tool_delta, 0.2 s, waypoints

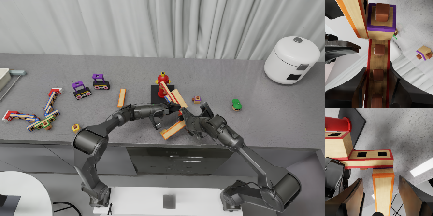R 100 745 414, -39 78 49, 54 62 -56, 54. L 73 730 485, 98 10 18, -20 74 64, 31. Camera 870, 0 83 55, 100 0 0

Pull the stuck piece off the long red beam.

R503503459499500499501 L501501500499499499469
